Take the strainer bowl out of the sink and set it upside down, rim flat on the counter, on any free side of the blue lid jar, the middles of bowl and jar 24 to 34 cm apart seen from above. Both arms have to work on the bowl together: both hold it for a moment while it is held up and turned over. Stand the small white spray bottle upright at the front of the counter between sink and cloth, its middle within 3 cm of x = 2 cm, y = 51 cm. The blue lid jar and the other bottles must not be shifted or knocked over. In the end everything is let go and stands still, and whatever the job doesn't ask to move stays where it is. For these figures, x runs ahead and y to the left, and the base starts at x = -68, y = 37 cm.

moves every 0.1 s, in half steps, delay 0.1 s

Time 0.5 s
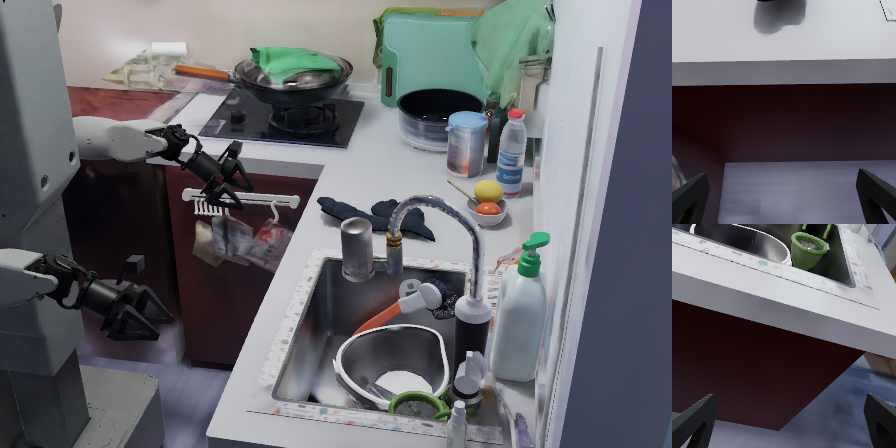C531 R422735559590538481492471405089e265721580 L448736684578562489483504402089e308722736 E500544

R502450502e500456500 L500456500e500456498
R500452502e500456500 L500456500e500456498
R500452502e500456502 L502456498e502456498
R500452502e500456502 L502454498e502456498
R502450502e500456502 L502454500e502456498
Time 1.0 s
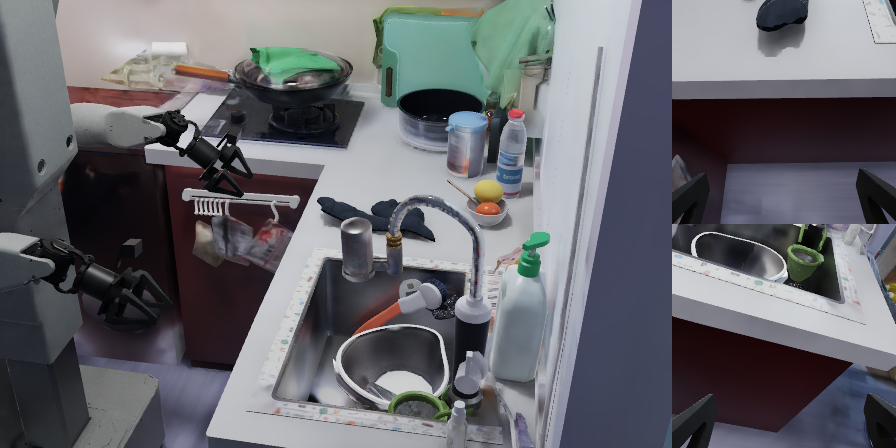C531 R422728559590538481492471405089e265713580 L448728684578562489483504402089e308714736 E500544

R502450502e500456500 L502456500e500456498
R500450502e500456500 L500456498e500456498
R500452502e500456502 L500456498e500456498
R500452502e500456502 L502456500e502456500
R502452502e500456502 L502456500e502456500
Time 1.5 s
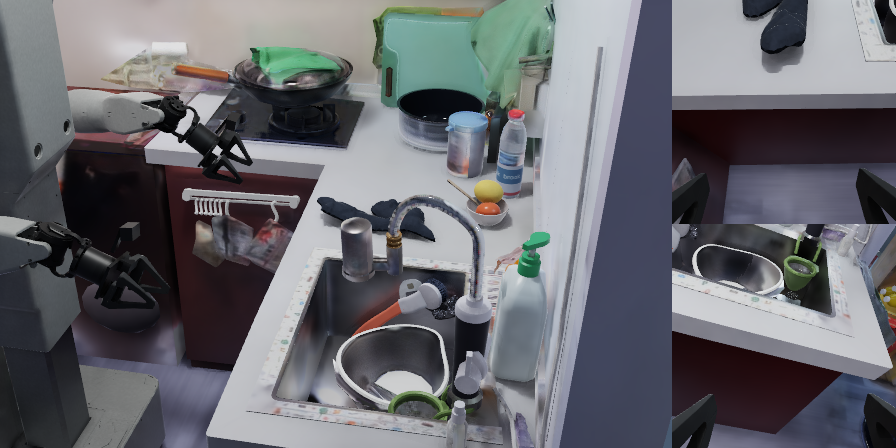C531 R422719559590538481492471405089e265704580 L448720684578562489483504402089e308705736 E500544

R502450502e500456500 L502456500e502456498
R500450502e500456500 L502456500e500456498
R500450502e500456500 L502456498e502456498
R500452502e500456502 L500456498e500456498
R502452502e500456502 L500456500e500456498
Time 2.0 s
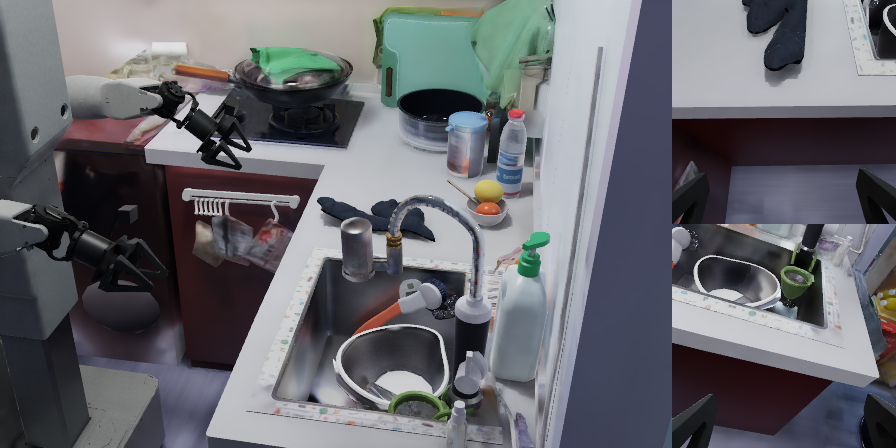C531 R422710559590538481492471405089e265696580 L448711684578562489483504402089e308697736 E500544

R500452502e500456502 L502456500e500456498
R500462502e500468500 L502468498e502468498
R500476502e500482500 L502480498e502484498
R502488502e500494502 L500492498e500494498
R502494502e500496502 Le500496498
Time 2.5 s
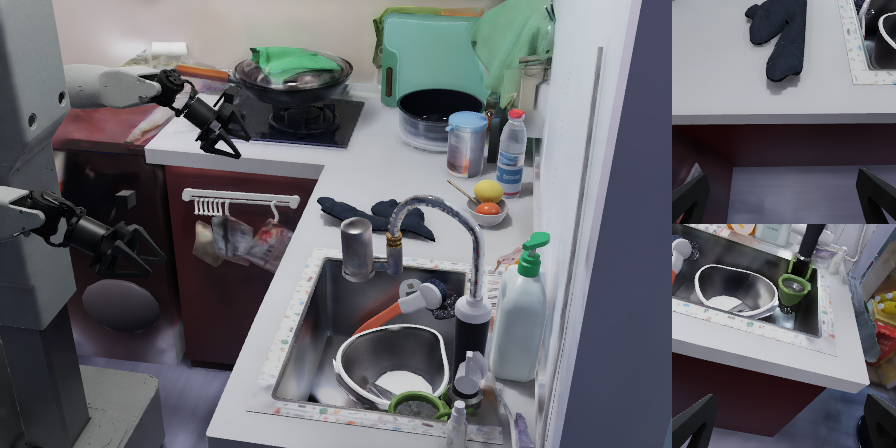C531 R422703559590538481492471405089e265689580 L448705684578562489483504402089e309690736 E500544

R500494502e500496502 Le500498498
R500494502e500496500 Le502498498
R500496502
R500496500
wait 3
B505500501
B510500501
B515501501
B518501501
B520501501
B520502500
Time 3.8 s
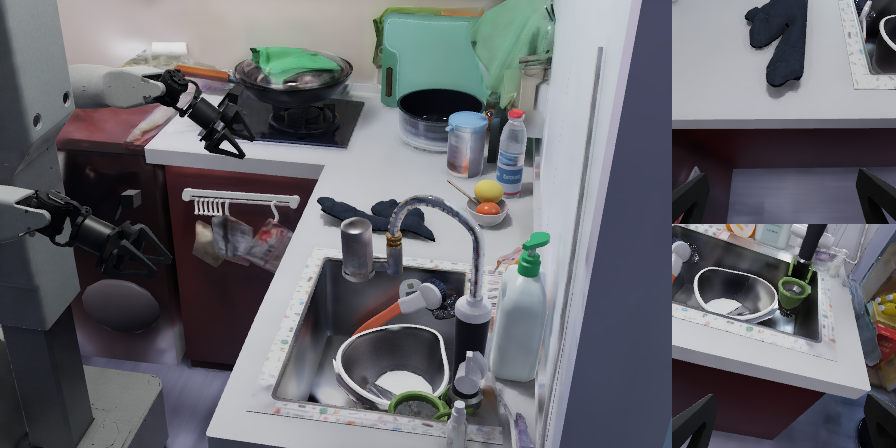C531 R425703558591538481492471405089e268689579 L451705684578562489483504402089e311690735 E500544

B520502500
B520502501
B520502501
B520502501
B520502501
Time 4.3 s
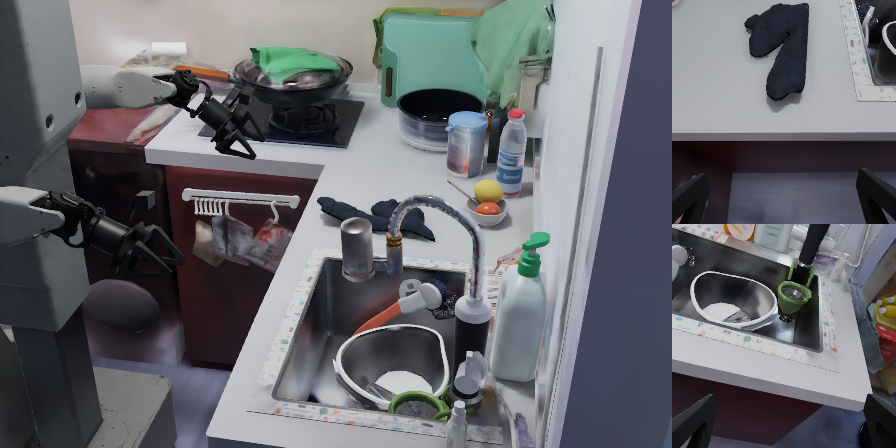C531 R432703558591538481492471404089e275689578 L457705683578562489483504402089e318690734 E500544

B520503501
B519503501
B519503500
B519502500
B520502501
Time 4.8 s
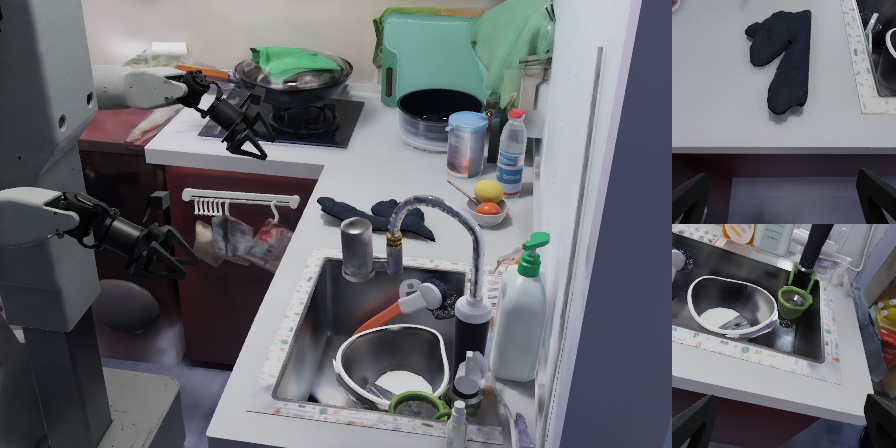C531 R438703557591538481492471404089e280689578 L463705682578562489483504402089e324690734 E500544

B520502501
B520502501
B520502501
B520502501
B520502500
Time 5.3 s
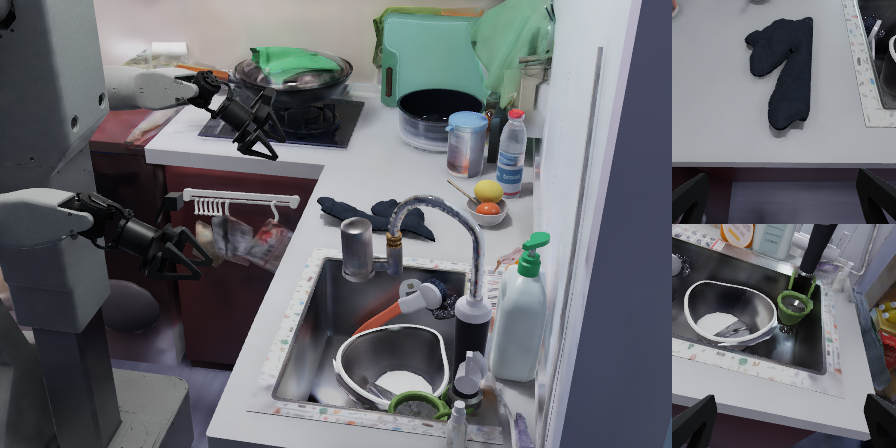C531 R444703556591538481492471404089e287689577 L469705682578562489483504401089e330690733 E500544

B520503501
B520503501
B520503501
B520502501
B519502500
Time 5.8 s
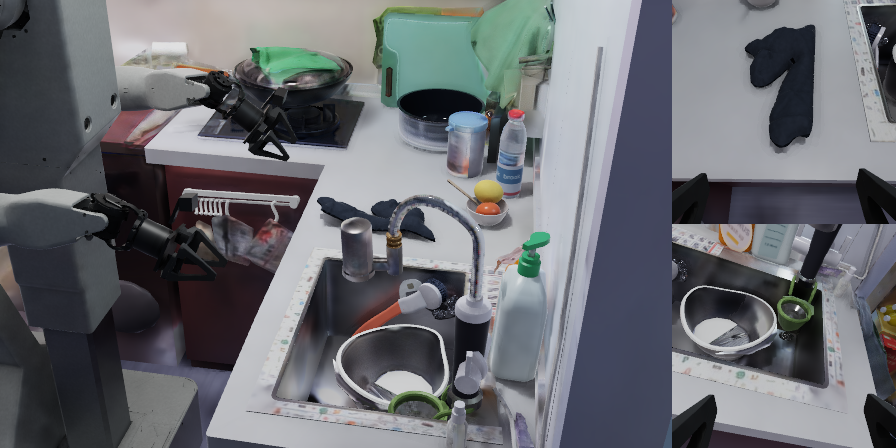C531 R451703556591538482493471404089e293689576 L475705681578562489483504401089e336690732 E500544

B519502500
B519502501
B520502501
B520502501
B520502501
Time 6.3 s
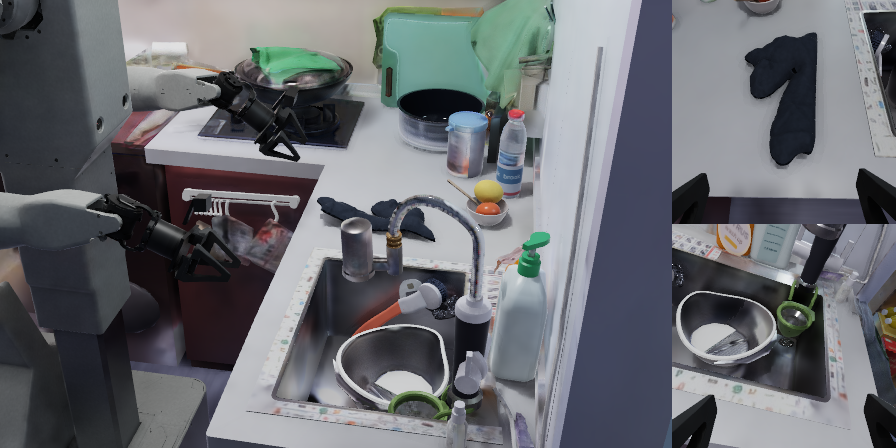C531 R457703555591538482493471404089e299689575 L481705681578562489484504401089e342690731 E500544

B520502501
B520503501
B520503500
B520503501
B520502501
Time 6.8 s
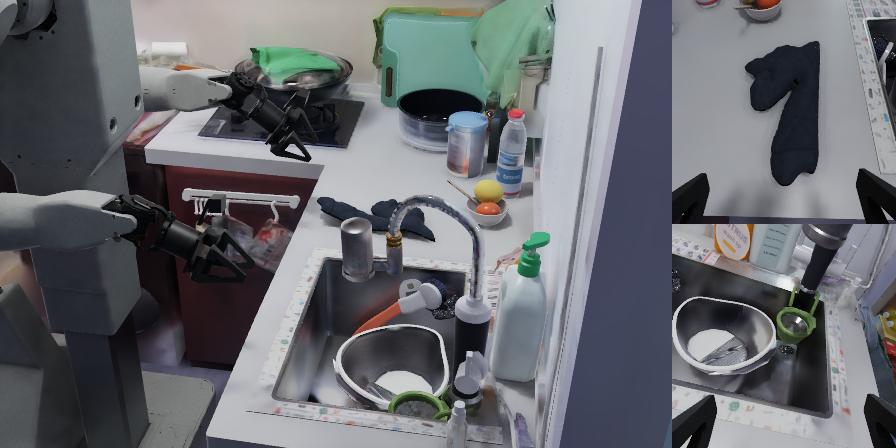C531 R464703555591538482493471404089e306689574 L488705680578562489484504401089e348690730 E500544

B520502501
B520502500
B520502500
B520502501
B520502501
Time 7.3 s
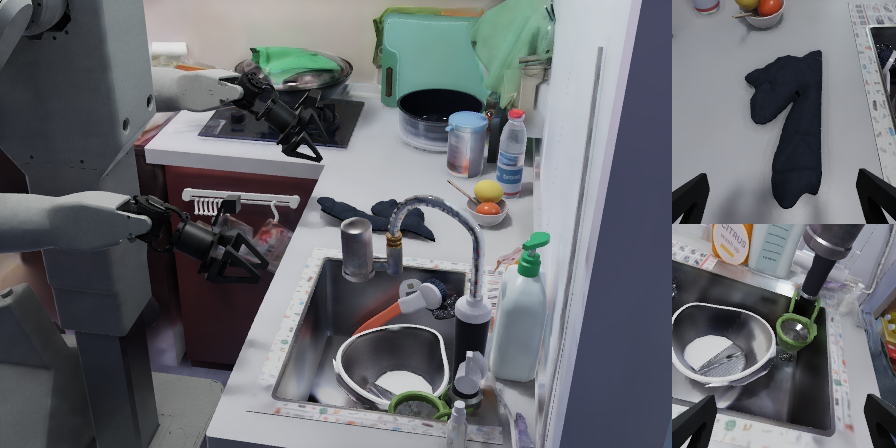C531 R470703554591538482493471404089e312689573 L494705680578562490484504401089e354690730 E500544

B519502501
B519503501
B519503501
B520503501
B520502501
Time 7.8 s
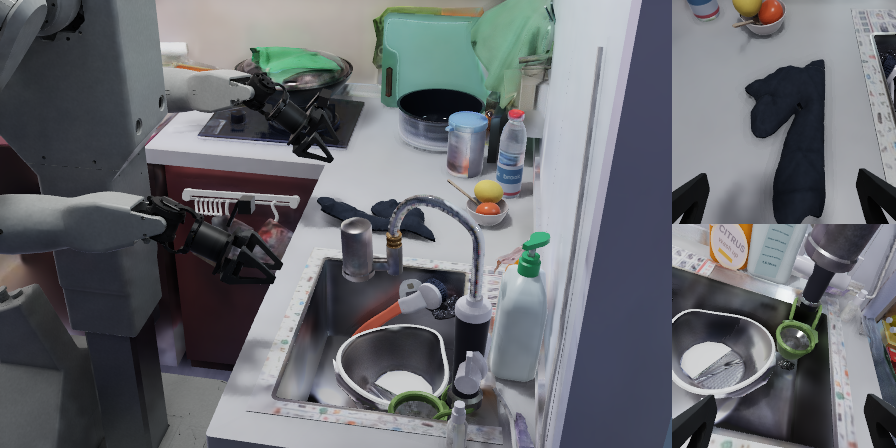C531 R476703554591538482493471404089e318689573 L500705679578562490484504401089e360690729 E500544

B520502500
B520502500
B515502500
B510502500
B505501500
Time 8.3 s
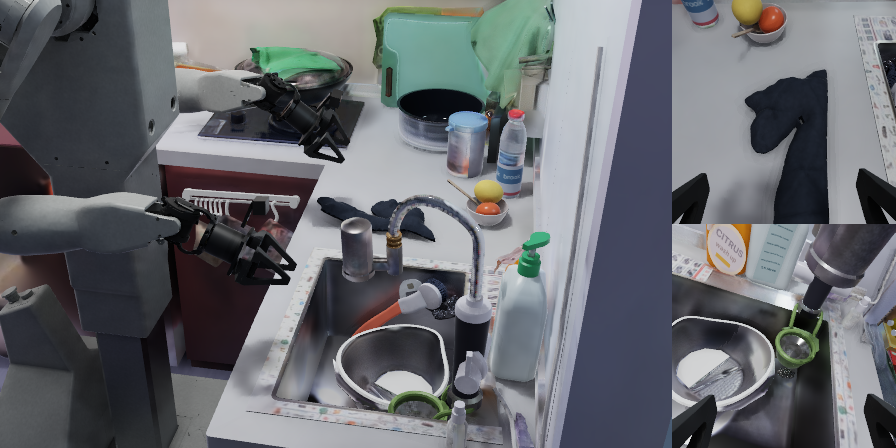C531 R482703553591538482493471404089e324689572 L506705679578562490484504401089e366690728 E500544

hold
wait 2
R508508509500498502500
R516518520501496506500
R534542543504492511493
R551558558505488515493
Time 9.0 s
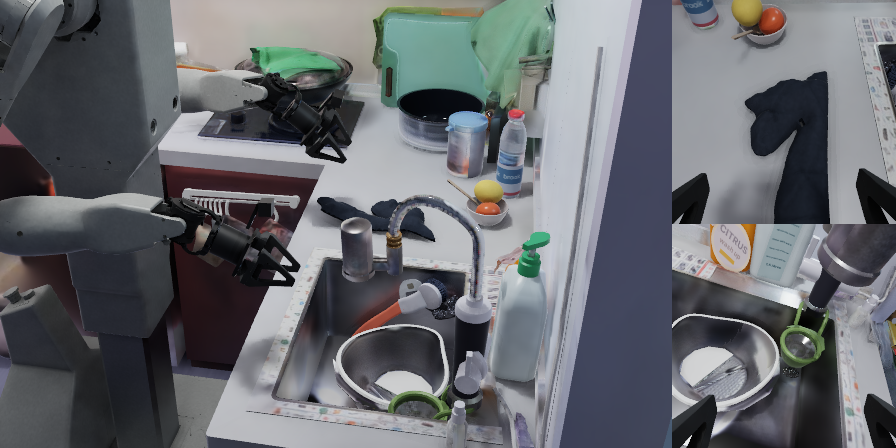C531 R485707557590542485497473404086e329691572 L506705679578562490484504401089e366690728 E500544

R558566565505486515491
R560562560503488516495
R558562561503488516491
R558562563505486515494
R560564562505486517492
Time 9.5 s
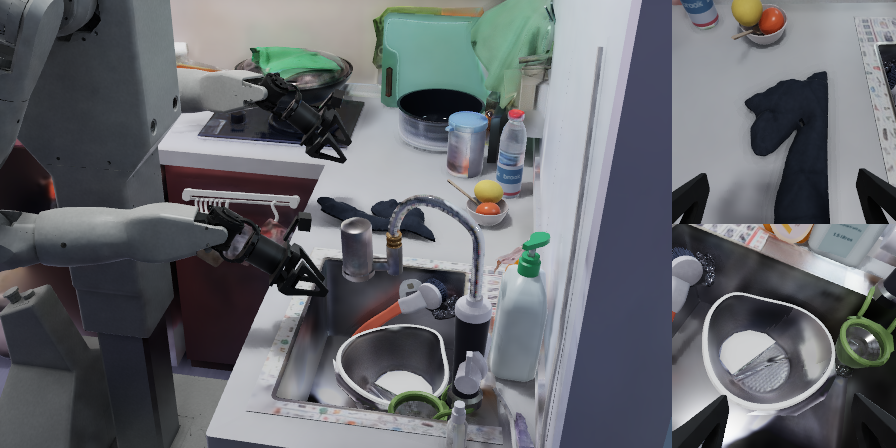C531 R497723572584554496511476403072e342696571 L506705679578562490484504401089e366690728 E500544

R560564562503488518495
R560560564503488516491
R561560566505488515494
R553554556504490513493
R547546546504492511500
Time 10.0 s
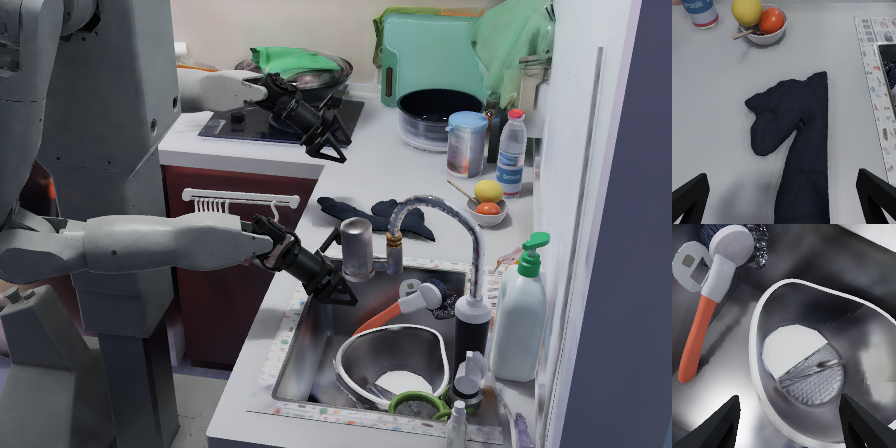C531 R509741588575566508525483405059e360700573 L506705679578562490484504401089e366690728 E500544

R532528533503494508500
R522518522501496506500
R510506510
R503502506
hold
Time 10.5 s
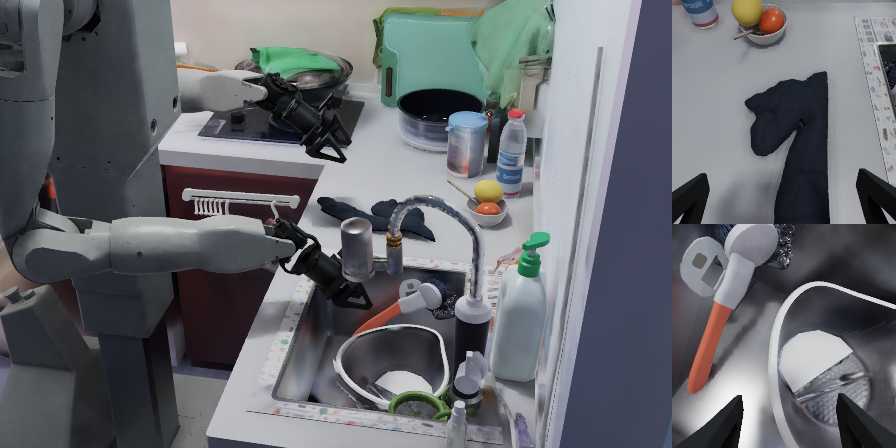C531 R515747594571570511529486405056e369701575 L506705679578562490484504401089e366690728 E500544

hold
hold
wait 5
R523516506499498506500
R545536512497496515500
R561538513495496517500
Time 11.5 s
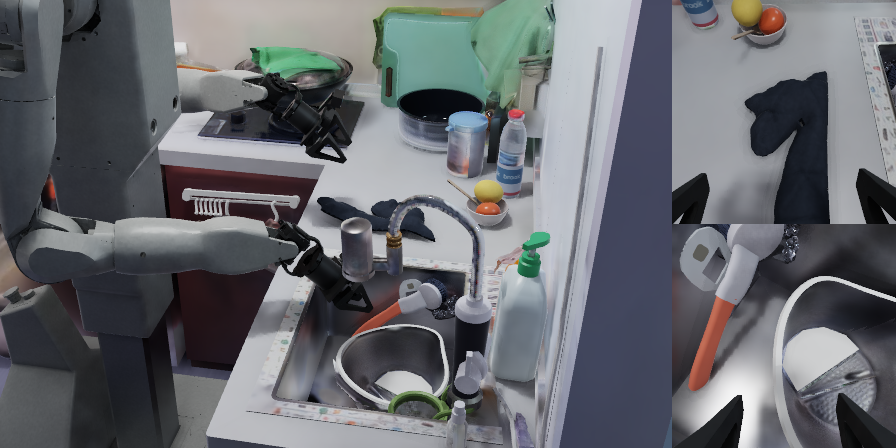C531 R517753596566575512532487406056e374701575 L506705679578562490484504401089e366690728 E500544

R560536507494498511500
R550542505496498509500
R531546505497500509500
R513544504
R505534503
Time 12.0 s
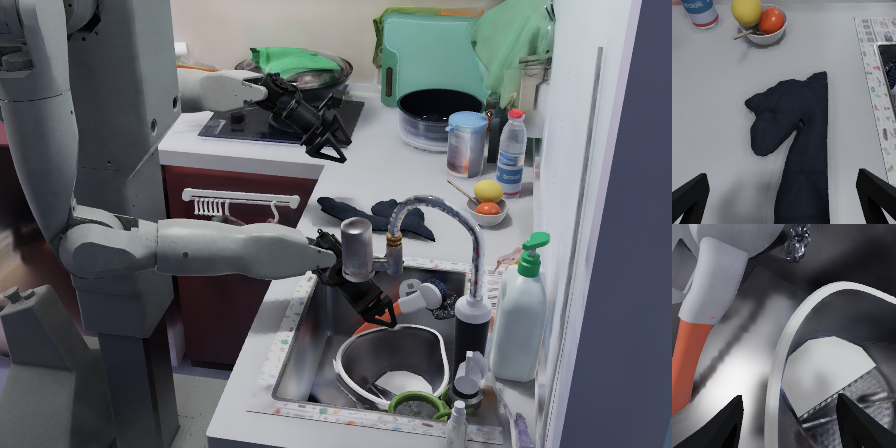C531 R528762597559580510534487407056e389700577 L506705679578562490484504401089e366690728 E500544

R500530500
R500526498
R498516498
R500510500
R502510500
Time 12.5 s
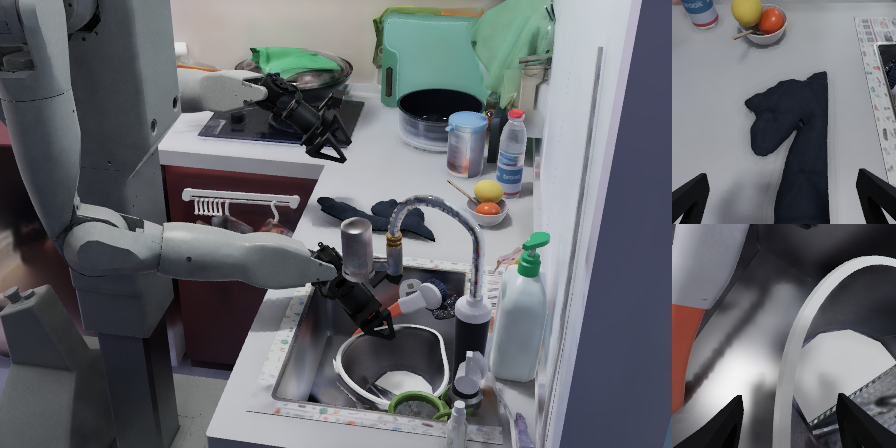C531 R527769598559580510534487407056e390700579 L506705679578562490484504401089e366690728 E500544

R502512500
R502512498
R502512498
R504508497
R504502497500500498460
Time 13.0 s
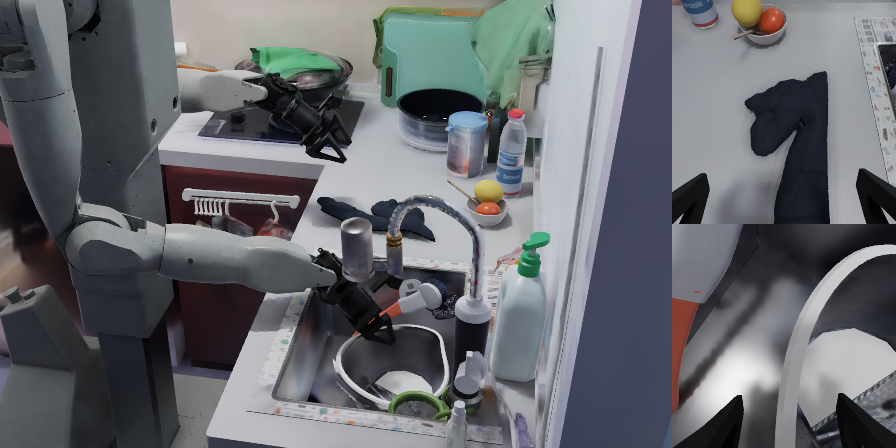C531 R527772598559580510534487407056e391700579 L506705679578562490484504401089e366690728 E500544

R502498498500500498460
R502496498500500498460
R502496498498500500478
R501498496498500500490
R502496498500500498490
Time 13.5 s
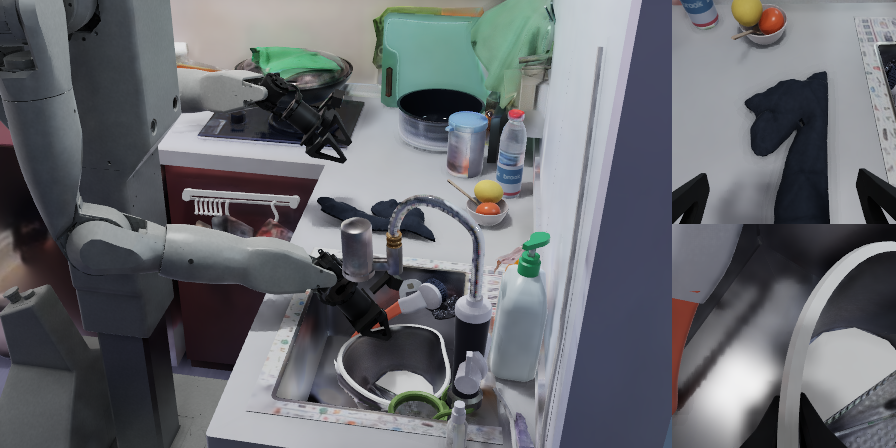C531 R527772598559580511534487407011e391700579 L506705679578562490484504401089e367690729 E500544

R502496498500500498490
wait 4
R496492499
R494486501
R488464502
R482448503502500500490 Le514488534
R491428504507502495490 Le518484544
R501416504510504490490 L502498502
R505406505514508485490 L505496503
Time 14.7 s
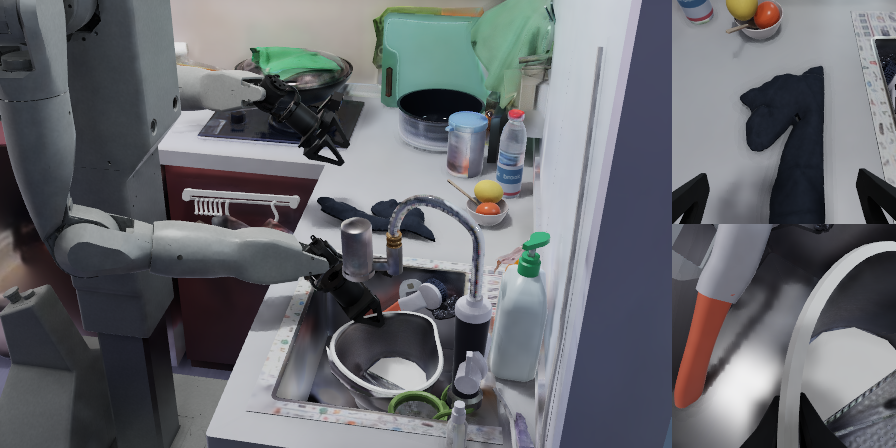C531 R524761600561579513533490406011e384700580 L505705679577563489483504401089e368688734 E500544

R505400507517510483490
R504400511523516482490 L499496496497502496500e516480546
R506400523529518483490 L497496492497502494500e517472558
R508402531533520482490 L495496493500508488495
R510402533533520480490 L492496489497510484495
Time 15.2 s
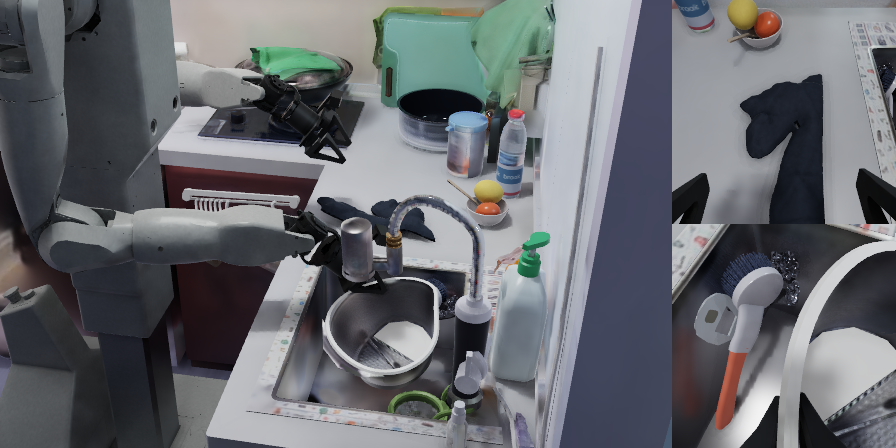C531 R525739601573566517519505402011e377701587 L507703677581557487483502402087e369685740 E500544

R511404528531522480490 L485500484495512483493
R509406527533520482490e483492550 L481504485495510485495
R511404526536520483490e489492539 L483504483497510484493
R507436515520508488490e495498505 L488506492499506492500e494482521
R506470501505504493490e499500484 L492508499e499488514
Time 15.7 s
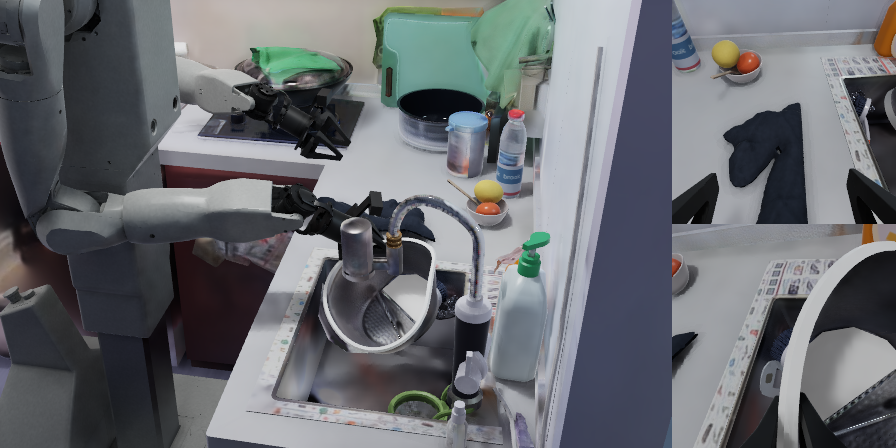C531 R527721606583552518504528404011e373700598 L504701672587543477474501403076e367681746 E500544

R507456507515508493490 L493504495497504492500
R507458503513506494490e501500492 L493502495497504492500e496488513
R510434510523510490490e503498506 L488506492499506492500
R509448517517502491490e504500489 L489506494499504496500e496488513
R511438504521508492490 L488504492498506490500
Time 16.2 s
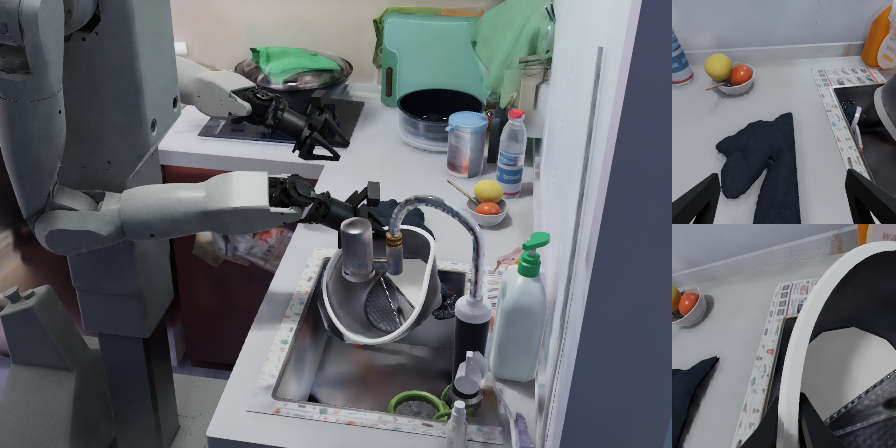C531 R527714607586547519499539408011e373700598 L504700670589536473470501405076e367679748 E500544

R508454501515506495490e505498495 L493504495499504494492e496488511
R512436510525508493490e509498504 L488506492497506492492
R508452513517502493490e508500486 L491504496497504494500e496490509
R510440500523508494490 L488506490496506491500
R510452500515506495490e509500492 L491506494499504494500e497490509
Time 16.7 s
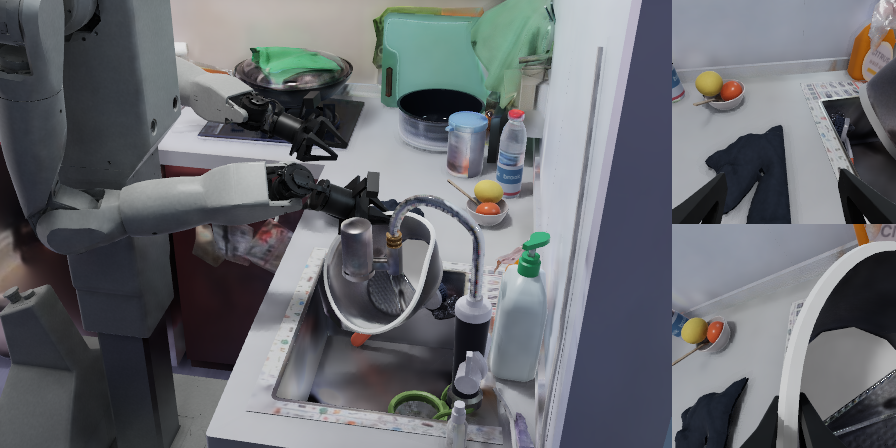C531 R528706607588544519492553415011e373700599 L503699668591527468466501406067e366678750 E500544

R512436508525506493490e513498502 L488506492496506491500
R508450513517500493490e511500482 L493504497497504494500e498490511
R512440498523506494490 L490506492499506492500
R510452498517504495490e512500490 L491504494499504494492e499492508
R512438510526506495490e516498499 L490504490496506491492
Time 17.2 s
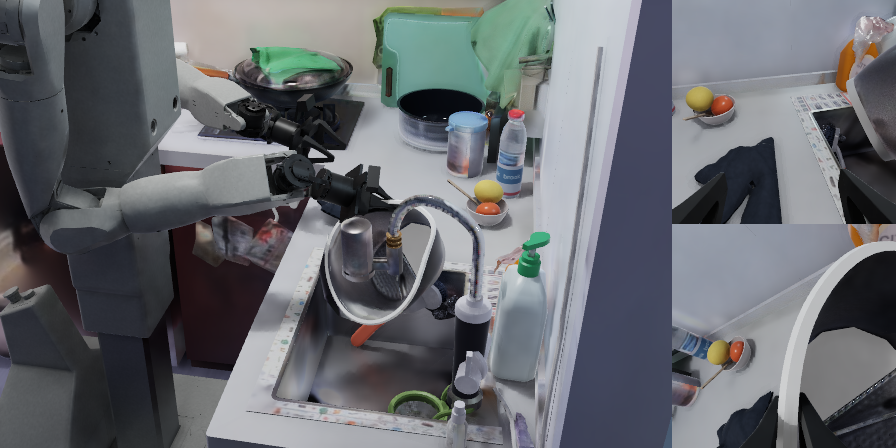C531 R530697606590540520487567426011e375700599 L501699665591519463462502408064e365677751 E500544

R510450510517502495490e513500481 L493504495497504494500e499492506
R513438502523506494490 L490506492496506491500
R510450500517504493490e512500488 L491502497499504494500e499492506
R510438510526504495490e516498497 L489504494499506492500
R511426516534504496490 L488502488496508487500
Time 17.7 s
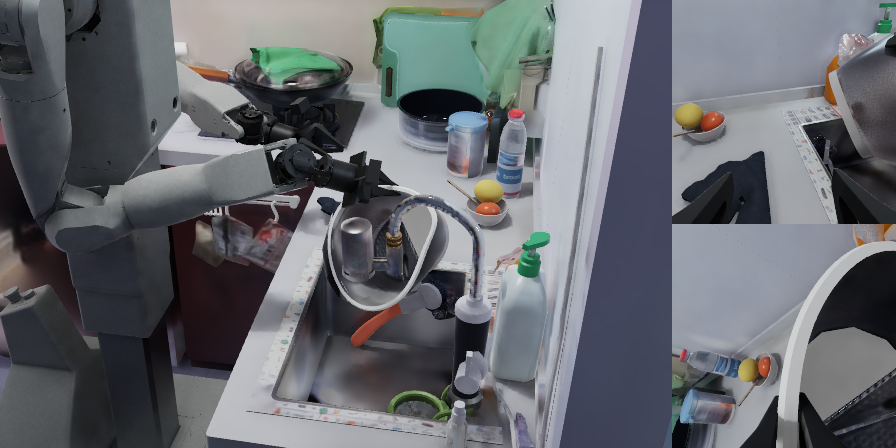C531 R531690609590536523484578440011e378700599 L500698663590510458457503410059e365677751 E500544

R511440502523504494490e516498499 L490504492496506491492e503496504
R513434516527504493490e518496499 L492506491496506491492
R507454517519498494490e514500475 L495500495497504492500e502498502
R511446502524506496490 L494500491496506491500
R513432514534504498490 L492500487494508487500
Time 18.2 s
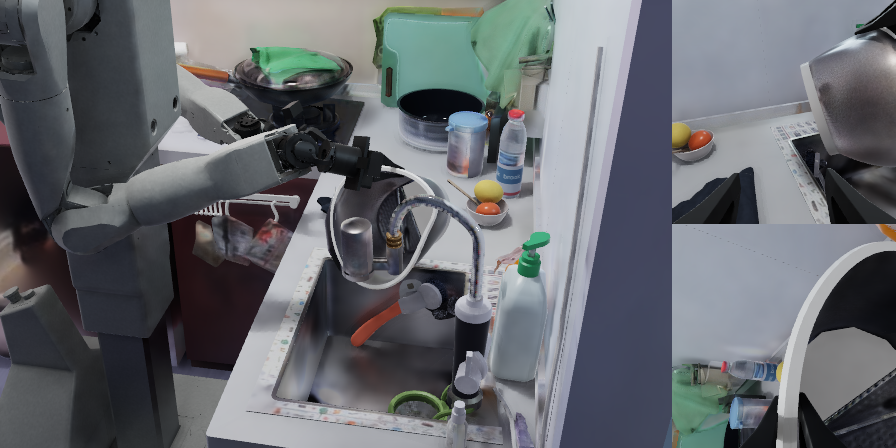C531 R533681609591533525480588457011e381700598 L498698661588499452452505412051e365677751 E500544

R509442519526502495490e520498488 L494502491496504491500e506500501
R511434528529502493490e522500476 L497500492496504491500
R511436525534500496490e525500479 L494494487495508485492
R511456502520502498490e521498480 L497498492496506489492e506502499
R511448516524502498490 L497500492496504491500
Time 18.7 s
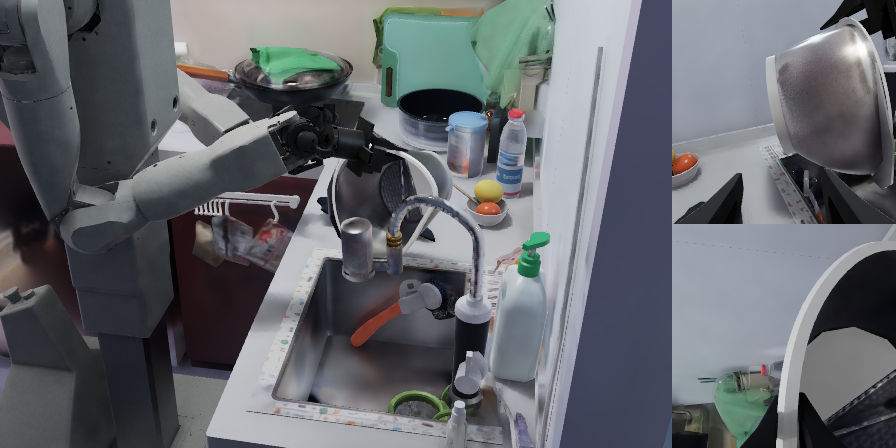C531 R535673613592529528476595481011e384699599 L496698657584488447447507415043e366678750 E500544

R512438532536500498490 L494496487493508485500
R509448525528500497490e520498484 L494498491494506489500e509504496
R509442529530500495490e523500469 L497498494496504491500
R500500500500500500490 L500500500500500500500 B500500500
R500500500500500500490 L500500500500500500500
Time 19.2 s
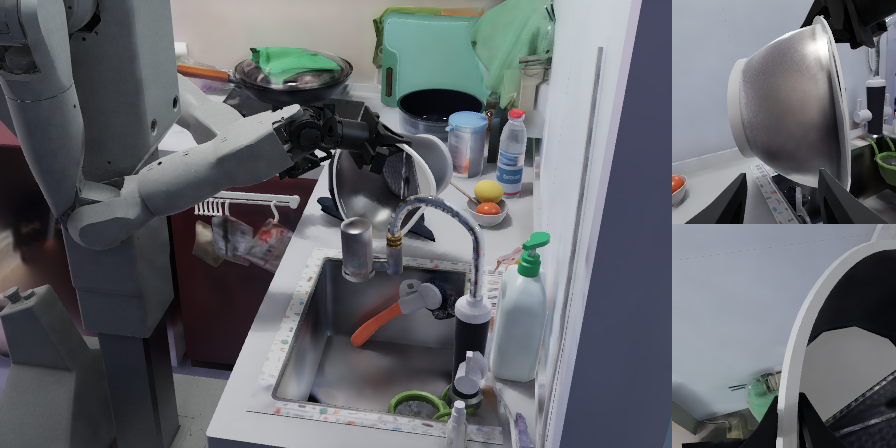C531 R535668620591527533472596498011e386699600 L494697655579479443444510418043e367679748 E500544

R501506484
R502488502508502499490
R500478520505496493490
R504476509505498493490e501494542
R503478506503498493490e501494540
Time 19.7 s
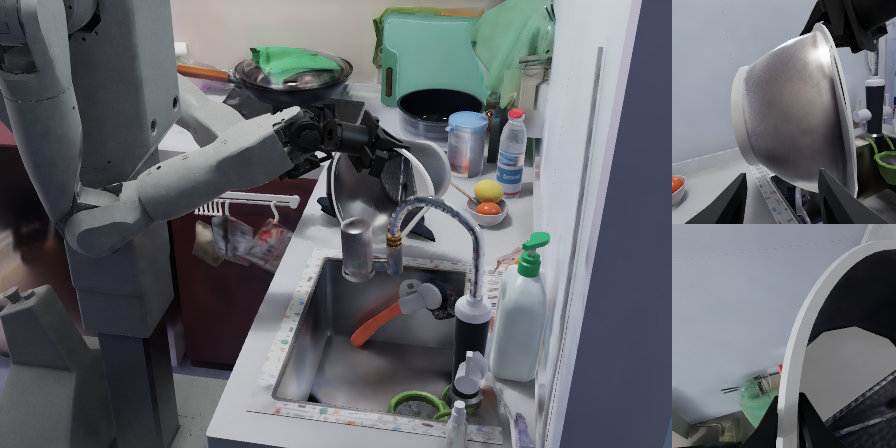C531 R535673616590531530469595497011e386699597 L494697654579479443444510418043e367680748 E500544

R502478510507500495490
R501482508
R501490496
R501494494
R502494498
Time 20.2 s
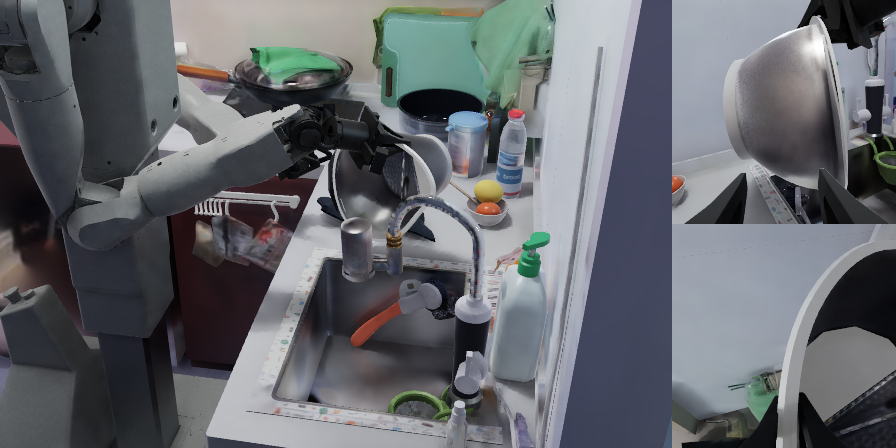C531 R535671617591528530470596499011e386699601 L494697654579479443444510418043e367679748 E500544

R500496502
R500496502
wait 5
R500496502e501498496
R501490504502498498490e505500485
R503480508504498497490e509502470
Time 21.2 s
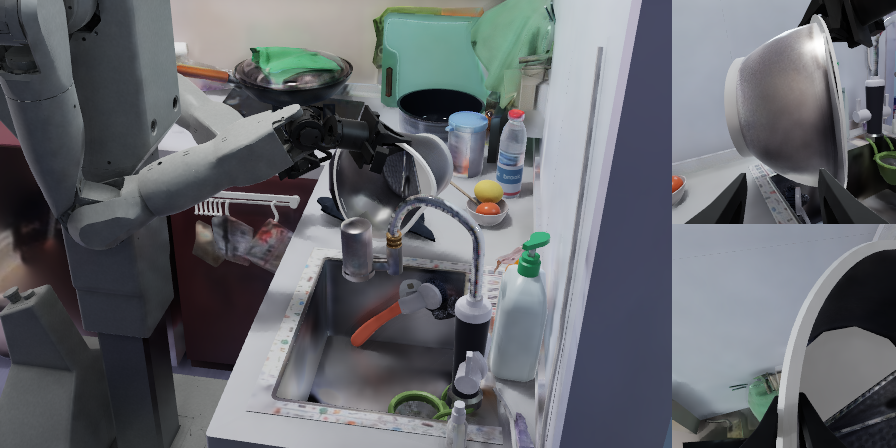C531 R535670617591527531471596500011e387699599 L494697654579479443444510418043e367679748 E500544

R508470509505498495490e516504452
R510464508507498493490e522502439
R510462508507498493490e524502429
R507468507507498495490e525500422
R505472505508500497490e524496420
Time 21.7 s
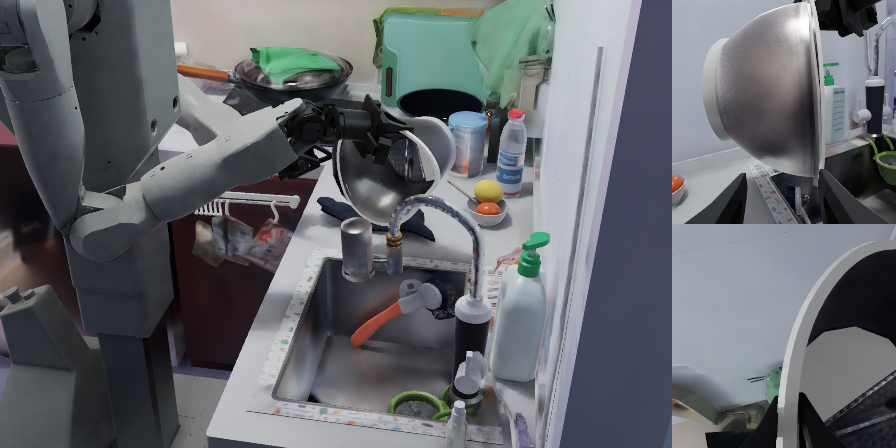C531 R537664621591522534474596507011e390699590 L494697654579479443444510418043e367679748 E500544

R504476501506500497490e524494420
R504482499504500499490e524490420
R503486495504500501490e523488425
R503490491504502501490e520488431
R502492489e516488442
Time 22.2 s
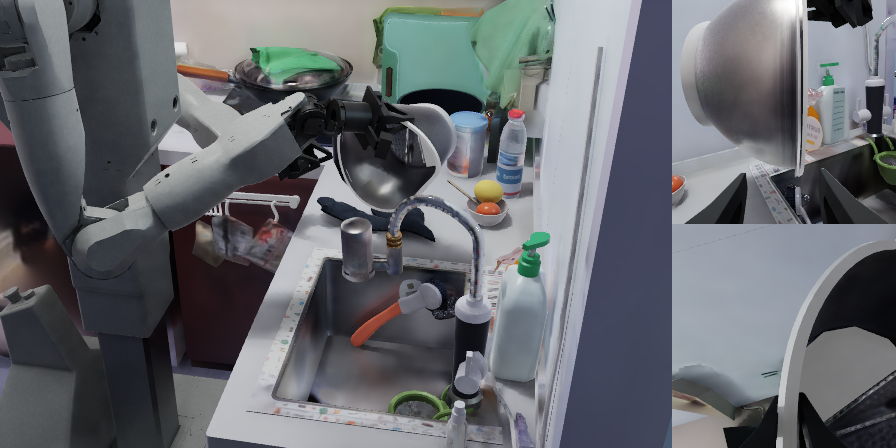C531 R537660623591519536474596514011e395698573 L494697654579479443444510418043e367679748 E500544

R503496491500500500490e512488455
R503498493e509492472
R503496495e505494485
R503496495
hold
